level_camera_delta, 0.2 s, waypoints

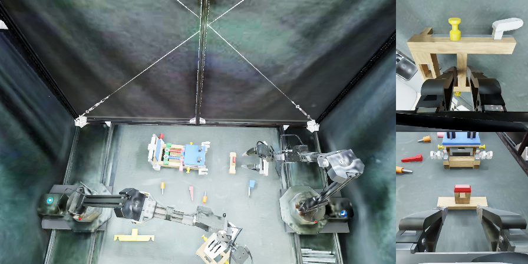R 248 1174 426, -86 50 9, 10 0 99, 44. L 115 1169 53, 3 95 -30, 69 20 69, 14. Camera 1236, 3 90 44, 100 -3 0

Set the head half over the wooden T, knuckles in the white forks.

R500500500 L505480499499499496486
